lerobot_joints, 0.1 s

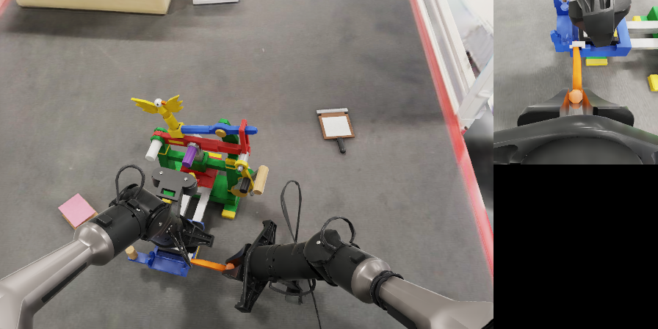R joints 33 103 -52 72 31 77, 277 6 75, 19 72 -67, 97 -25 1, 15. L joints -31 105 -70 4 46 -18, 342 112 73, 26 -6 -96, 27 96 1, 60. Camera 22 -23 795, 56 0 -83, 1 -100 0
{"right_j1.pos": 33.1, "right_j2.pos": 102.5, "right_j3.pos": -51.8, "right_j4.pos": 72.3, "right_j5.pos": 30.8, "right_j6.pos": 77.4, "right_grip.pos": 17, "left_j1.pos": -30.9, "left_j2.pos": 105.3, "left_j3.pos": -69.6, "left_j4.pos": 4.3, "left_j5.pos": 46.3, "left_j6.pos": -17.9, "left_grip.pos": 70}

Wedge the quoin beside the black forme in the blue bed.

{"right_j1.pos": 33.3, "right_j2.pos": 102.6, "right_j3.pos": -51.6, "right_j4.pos": 72.9, "right_j5.pos": 30.8, "right_j6.pos": 77.0, "right_grip.pos": 0, "left_j1.pos": -30.8, "left_j2.pos": 104.9, "left_j3.pos": -69.1, "left_j4.pos": 4.4, "left_j5.pos": 46.8, "left_j6.pos": -19.3, "left_grip.pos": 22}
